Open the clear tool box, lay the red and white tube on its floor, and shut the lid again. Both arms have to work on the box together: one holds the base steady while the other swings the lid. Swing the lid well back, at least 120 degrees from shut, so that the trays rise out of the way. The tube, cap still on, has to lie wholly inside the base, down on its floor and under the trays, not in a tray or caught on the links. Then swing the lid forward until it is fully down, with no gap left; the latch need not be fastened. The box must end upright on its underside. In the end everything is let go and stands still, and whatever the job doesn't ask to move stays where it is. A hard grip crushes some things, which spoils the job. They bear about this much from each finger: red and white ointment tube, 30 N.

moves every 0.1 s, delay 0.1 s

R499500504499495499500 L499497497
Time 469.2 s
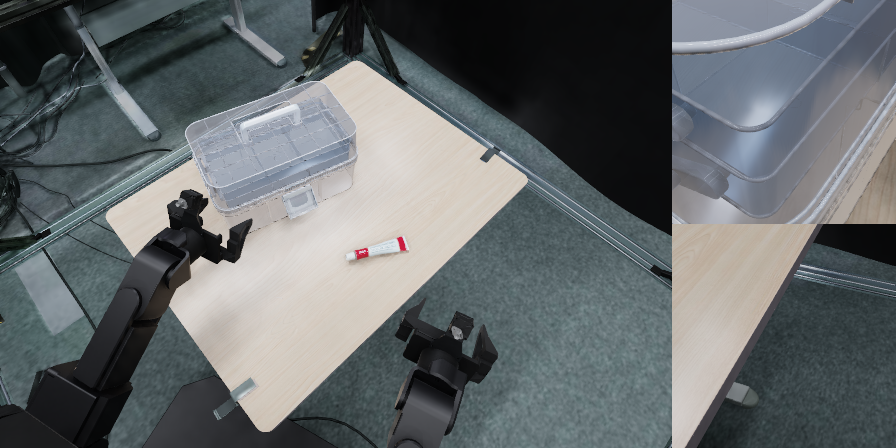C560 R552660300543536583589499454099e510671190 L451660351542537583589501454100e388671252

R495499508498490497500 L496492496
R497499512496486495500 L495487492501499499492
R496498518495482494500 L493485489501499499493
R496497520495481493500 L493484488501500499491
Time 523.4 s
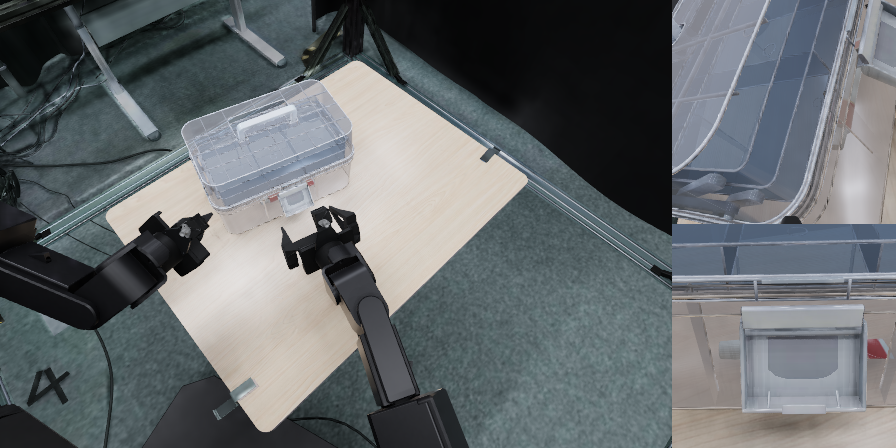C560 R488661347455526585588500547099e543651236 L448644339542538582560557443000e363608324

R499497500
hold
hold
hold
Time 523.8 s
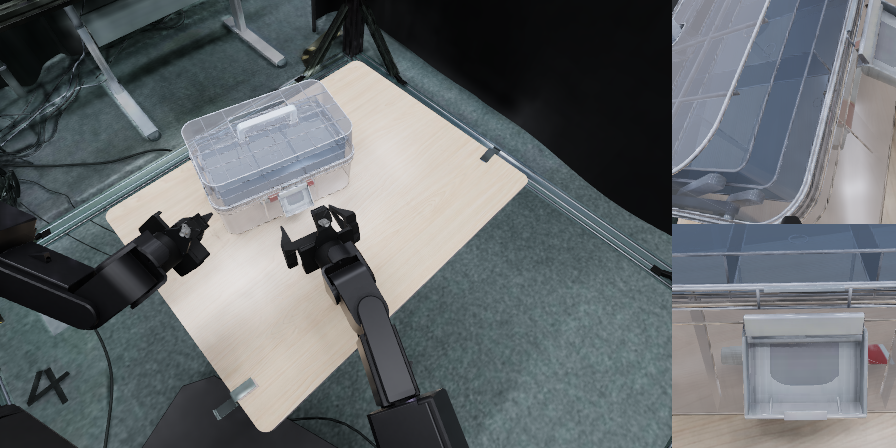C560 R488660347455525586588500547099e543651236 L448644339542538582560557443000e363608324

hold
hold
hold
hold
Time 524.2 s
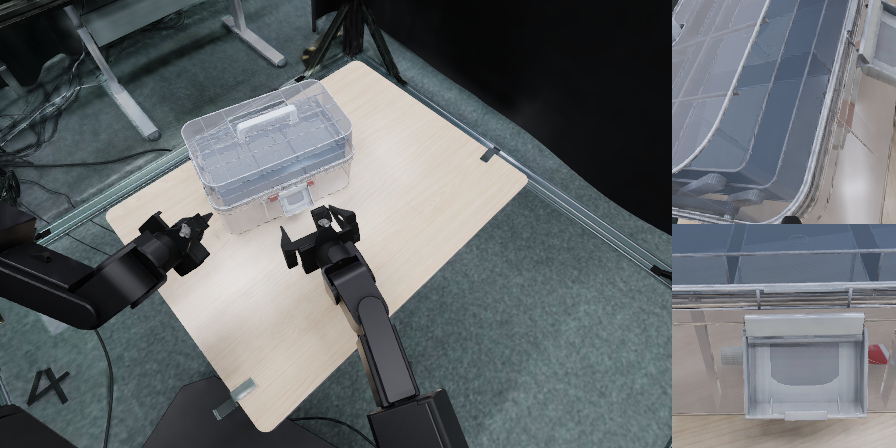C560 R488660347455525586588500547099e543651236 L448644339542538582560557443000e363608324

hold
hold
hold
hold
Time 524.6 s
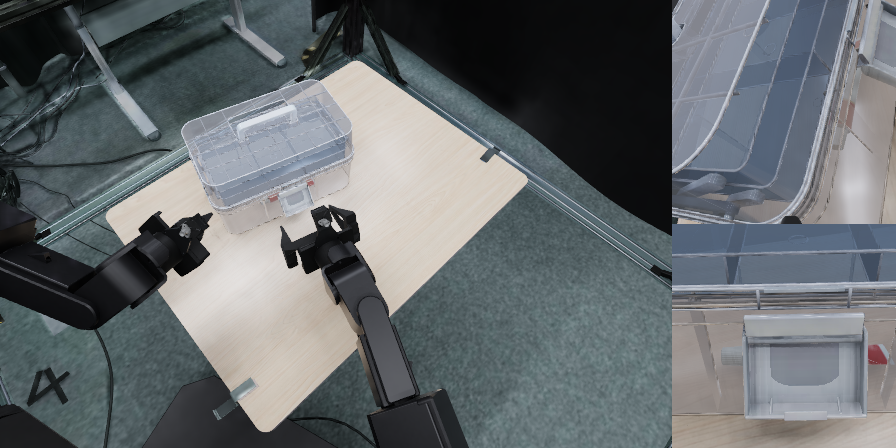C560 R488660347455525586588500547099e543651236 L448644339542538582560557443000e363608324

hold
hold
hold
hold
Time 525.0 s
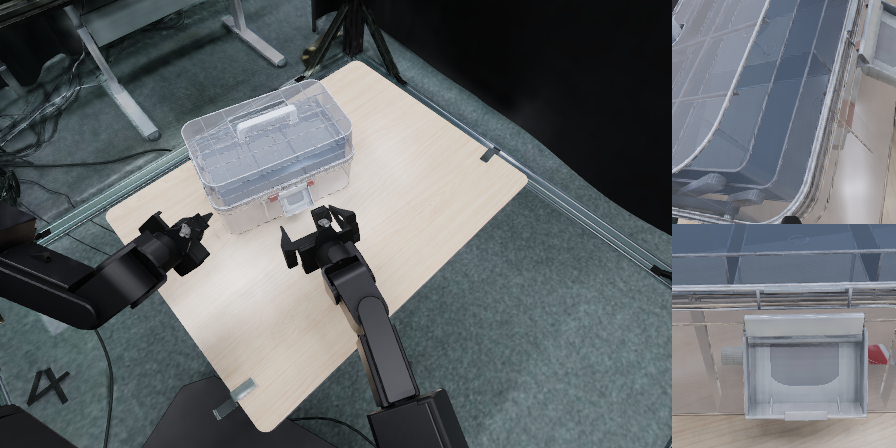C560 R488660347455525586588500547099e543651236 L448644339542538582560557443000e363608324

done
